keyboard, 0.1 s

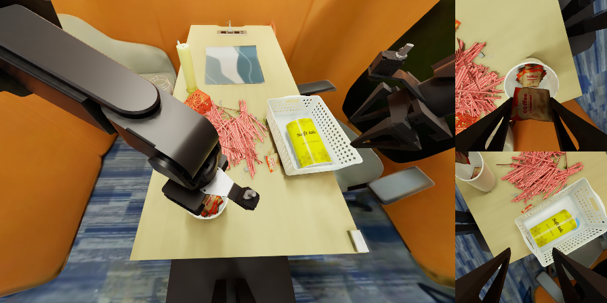R 265 223 184, -34 93 15, 40 0 92, 69. L -48 312 90, -1 100 -1, -46 -1 -89, 61. Base. Camera 444, 1 86 51, 100 -1 0

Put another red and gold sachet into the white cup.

R> x1 L> f1 x3
